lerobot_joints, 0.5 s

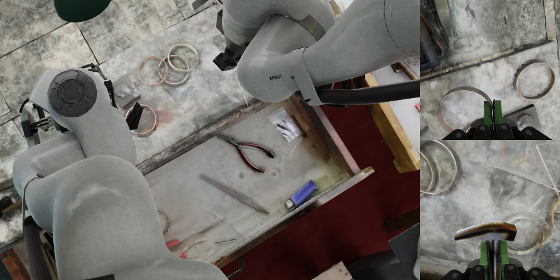R joints -2 22 19 -129 -12 150 13, 518 -138 56, 1 2 -100, 22 -97 -2, 14. L joints -33 21 17 -133 -11 162 -86, 544 166 62, 17 0 -99, 97 -19 16, 4. Camera 157 136 1275, 20 -11 -97, -49 -87 0
{"right_j1.pos": -2.3, "right_j2.pos": 22.4, "right_j3.pos": 18.9, "right_j4.pos": -128.8, "right_j5.pos": -11.7, "right_j6.pos": 149.7, "right_j7.pos": 13.3, "right_grip.pos": 16, "left_j1.pos": -33.4, "left_j2.pos": 20.8, "left_j3.pos": 17.0, "left_j4.pos": -133.1, "left_j5.pos": -10.8, "left_j6.pos": 162.3, "left_j7.pos": -86.3, "left_grip.pos": 5}

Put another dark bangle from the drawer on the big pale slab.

{"right_j1.pos": 1.6, "right_j2.pos": 31.3, "right_j3.pos": 15.6, "right_j4.pos": -113.5, "right_j5.pos": -10.5, "right_j6.pos": 142.9, "right_j7.pos": 26.6, "right_grip.pos": 0, "left_j1.pos": -31.6, "left_j2.pos": 25.5, "left_j3.pos": 15.6, "left_j4.pos": -125.5, "left_j5.pos": -12.2, "left_j6.pos": 159.3, "left_j7.pos": -85.8, "left_grip.pos": 0}
